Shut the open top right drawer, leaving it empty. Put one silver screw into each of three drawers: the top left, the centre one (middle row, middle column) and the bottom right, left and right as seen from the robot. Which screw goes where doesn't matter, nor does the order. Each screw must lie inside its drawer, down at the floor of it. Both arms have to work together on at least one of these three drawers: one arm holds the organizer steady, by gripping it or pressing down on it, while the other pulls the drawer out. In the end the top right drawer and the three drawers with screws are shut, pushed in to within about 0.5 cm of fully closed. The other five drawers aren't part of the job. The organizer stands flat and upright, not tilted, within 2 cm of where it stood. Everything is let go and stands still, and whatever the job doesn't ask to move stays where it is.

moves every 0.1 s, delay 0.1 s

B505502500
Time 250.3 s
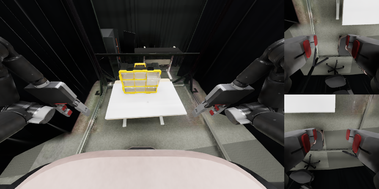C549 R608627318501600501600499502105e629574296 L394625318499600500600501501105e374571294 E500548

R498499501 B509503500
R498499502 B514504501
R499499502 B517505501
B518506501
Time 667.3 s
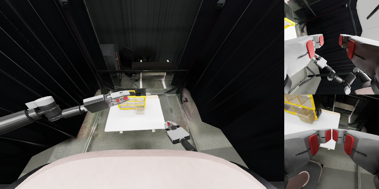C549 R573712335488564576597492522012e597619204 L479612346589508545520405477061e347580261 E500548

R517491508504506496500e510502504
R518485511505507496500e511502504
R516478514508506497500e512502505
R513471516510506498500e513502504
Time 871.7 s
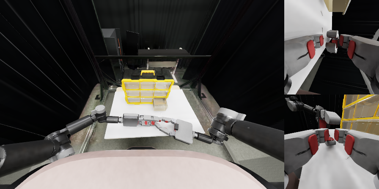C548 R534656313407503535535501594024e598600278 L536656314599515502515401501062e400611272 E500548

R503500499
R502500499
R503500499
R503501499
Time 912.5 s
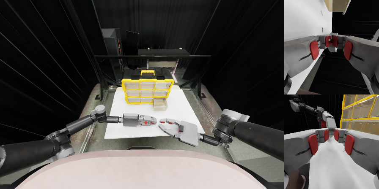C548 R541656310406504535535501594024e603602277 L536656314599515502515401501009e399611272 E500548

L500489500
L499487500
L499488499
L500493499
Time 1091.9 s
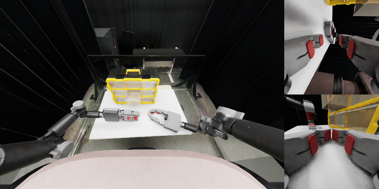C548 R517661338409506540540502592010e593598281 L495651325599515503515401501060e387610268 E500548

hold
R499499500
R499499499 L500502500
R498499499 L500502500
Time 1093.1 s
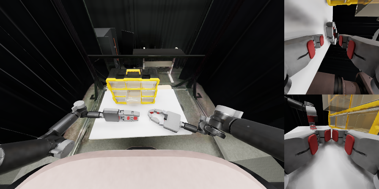C548 R516659337409506540540502592010e590596282 L494652325599515503515401501060e387609269 E500548

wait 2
R499500499
R498499498
R498499497
R495498495
R493497492500499501500
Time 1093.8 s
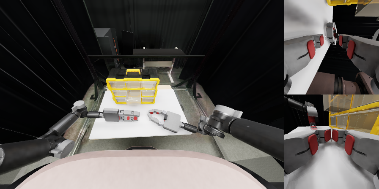C548 R515658336409506540540502592010e589595282 L494652325599515503515401501060e387609269 E500548

R492496491
R493496491
R495497494
R495497495
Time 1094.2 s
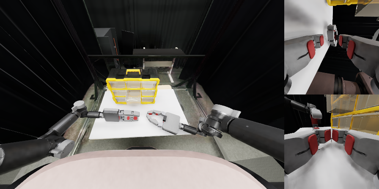C548 R512656332408505539539502592010e585594282 L494652325599515503515401501060e387609269 E500548

R494497494501499500500
R494497494
R495497495 L502500500
R495497495 L503501500
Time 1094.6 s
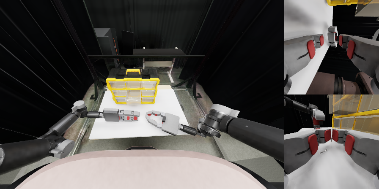C548 R510655330408505538538501592010e583593282 L495652325599515503515401500060e387609269 E500548

R495498495500499500500 L502501500
R495498496 L502500500
R497499498
R498499498 L501501500
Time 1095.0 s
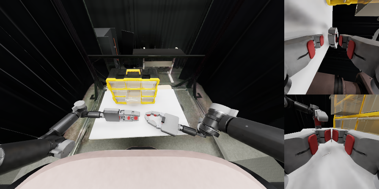C548 R508654328407505538538501593010e581592282 L495652325599515503515401500060e388609269 E500548

R497498497 L502501500
R496498497 L502501500
R497499498500499501500 L502501500
R497499498
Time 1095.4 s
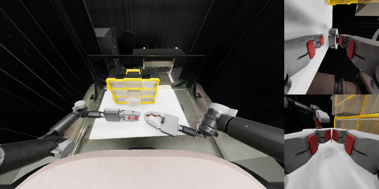C548 R507653327407505537537501593010e579591282 L496652325599515503515401500060e388609269 E500548

R497499498 L501500500
R498500498
R498500498 L501501500
R498499499 L502501500
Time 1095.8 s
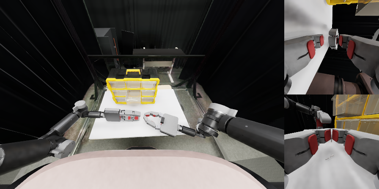C548 R506653326407504537537501593010e579591282 L497652325599515503515401500060e388609269 E500548

R498499499 L502501500
R498500499 L501501499
R498500499 L501500499
R498500499500499500500 L501501500
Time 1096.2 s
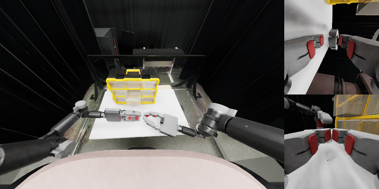C548 R505652326407504537537501593010e578591282 L497652325599514503514401500060e389610269 E500548

R498500499 L502501500
hold
R499500499 L501501500
L502501500
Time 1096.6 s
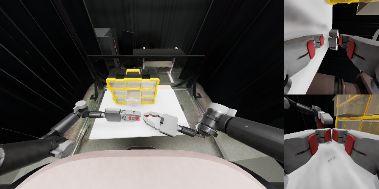C548 R505652326407504536536501593010e578591282 L498652325599515503515401500060e389610269 E500548

R499500500 L502501499
R499500500 L502501500
L502501500
hold
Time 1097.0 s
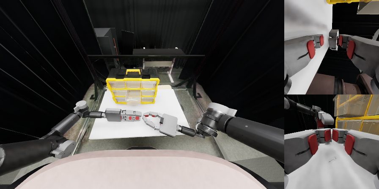C548 R504652325407504536536501593010e578591282 L499652325599515503515401500060e389610269 E500548

hold
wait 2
L504501500
L508501500
L509500499
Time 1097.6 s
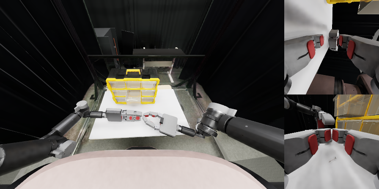C548 R504652325407504536536501593010e578591282 L500652325599515503515401500060e390610269 E500548

L505500499
L505501499
L506501499
L507500499
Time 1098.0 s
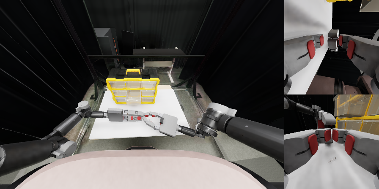C548 R504652325407504536536501593010e578591282 L503652325599515503515401500060e391610269 E500548

L506501500
L505501500
L504500499
L504500499
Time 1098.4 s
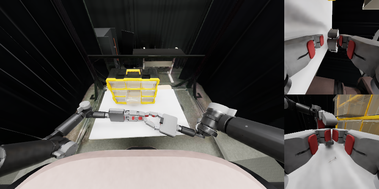C548 R504652325407504536536501593010e578591282 L505652325599515503515401500060e392611269 E500548

L504501500
L504501500
L503501500
L503501500
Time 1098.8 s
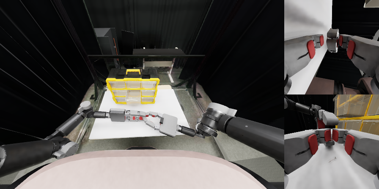C548 R504652325407504536536501593010e578591282 L507652324599514503514401500060e393611269 E500548

L503501500
L502500499
L502500499
R500501500 L502501500
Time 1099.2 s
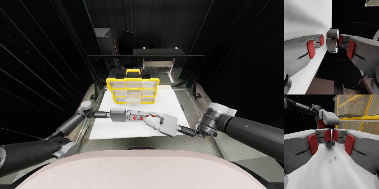C548 R504652325407504536536501593010e578591282 L508652324599515503515401500060e394611269 E500548

R500502500 L502501500
L502501500
L502501500
R500502500 L503500500
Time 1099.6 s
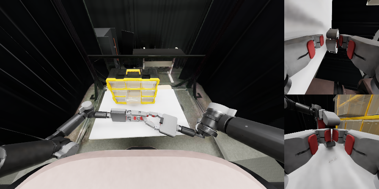C548 R504652325407504536536501593010e578591282 L508652324599514503514401501060e394611269 E500548

hold
hold
R500502500
R500503500
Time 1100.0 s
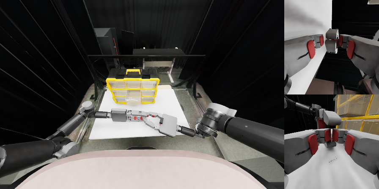C548 R504652325407504536536502593010e578591282 L509652324599515503515401500060e394611269 E500548

hold
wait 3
L501501500
L502501499
L502501499
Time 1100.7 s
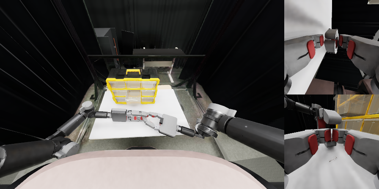C548 R504653325407504536536502593010e578591282 L509652324599515503515401500060e395611269 E500548

L502501500
L502500500
R500501500
R500502500
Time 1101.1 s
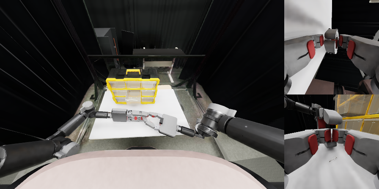C548 R504653325407504536536502593010e578592282 L510652324599515503515401500060e395611269 E500548

R500502500
hold
hold
hold
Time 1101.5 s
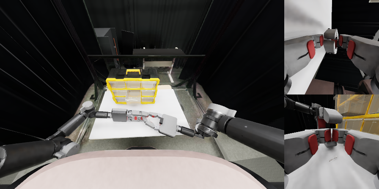C548 R504653325407504536536502593010e578592282 L510652324599515503515401500060e395611269 E500548

hold
R500501500 L501501500
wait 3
R500501500500499500505
R500501500500499500505
hold
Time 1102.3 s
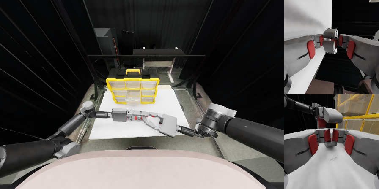C548 R504653325406504535535501594013e579592282 L510652324599514503514401500060e395611269 E500548

hold
hold
hold
hold
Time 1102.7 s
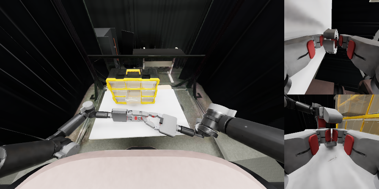C548 R504653325406504535535501594013e579592282 L510652324599514503514401500060e395611269 E500548

hold
R500501500500500500506
R500501500500500500506
hold
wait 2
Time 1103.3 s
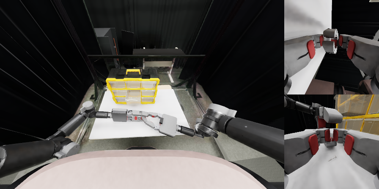C548 R504653325406504535535501594019e579592282 L510652324599515503515401500060e395611269 E500548

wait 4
R500500500500500500505
R500500500500500500505
hold
hold
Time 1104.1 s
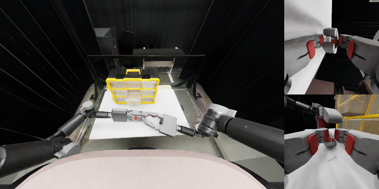C548 R504653325406504535535501594023e579592282 L510652324599515503515401500060e395611269 E500548

hold
hold
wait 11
R500499500
R500497500
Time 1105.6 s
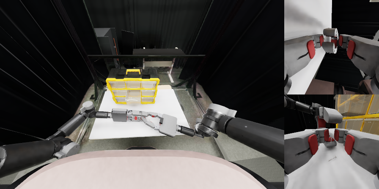C548 R504653325406504535535501594023e579592282 L510652324599515503515401500060e395611269 E500548

R503497498
R506499497
R509500497
R510501496
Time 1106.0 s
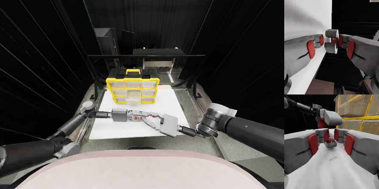C548 R506652324406504535535501594024e579592282 L510652324599515503515401500060e395611269 E500548

R509501497
R509501497
R508501497
R507501498
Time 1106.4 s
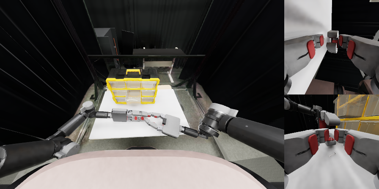C548 R509651323406503535535501594023e581592282 L510652324599515503515401500060e395611269 E500548

R507501498
R506501498
R505501498
R504501498
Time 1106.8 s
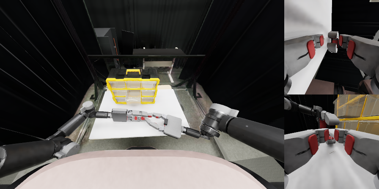C548 R512651322406503535535501594024e582593282 L510652324599515503515401500060e395611269 E500548

R504501499
R504501499
R503501498
R503501498
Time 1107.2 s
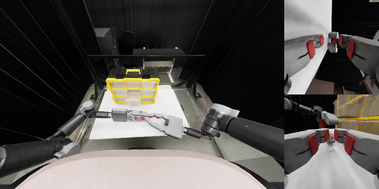C548 R513652322406504535535501594024e583593282 L510652324599515503515401500060e395611269 E500548

R503501499
R503501499
R502501499
R502501499
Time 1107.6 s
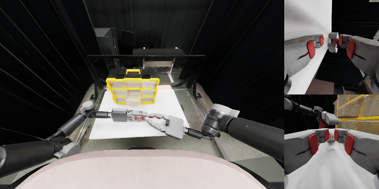C548 R514652321406504535535501594024e583593282 L510652324599515503515401500060e395611269 E500548

R502500499
R502500499
R502501499
R503501499
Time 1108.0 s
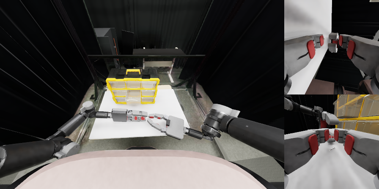C548 R515652321406504535535501594023e584593282 L510652324599515503515401500060e395611269 E500548

R503501499
R502501499
R502501499
R502500500
